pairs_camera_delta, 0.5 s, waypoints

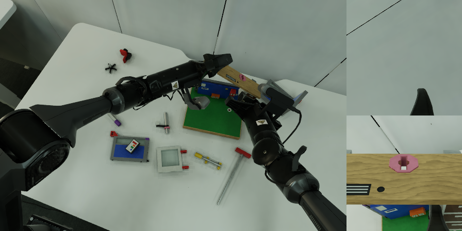R 210 -46 625, 4 -58 81, 88 41 25, 34. L 124 -138 574, 91 -36 20, -23 -5 97, 59. Camera 733, 0 -40 -92

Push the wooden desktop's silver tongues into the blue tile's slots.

R: position x=-25 y=+59 z=+78 rotation rx=-0.9 ry=+17.5 rz=-10.9 grip=-34 | L: position x=-57 y=-57 z=-64 rotation rx=-17.1 ry=+5.5 rz=-17.6 grip=+1
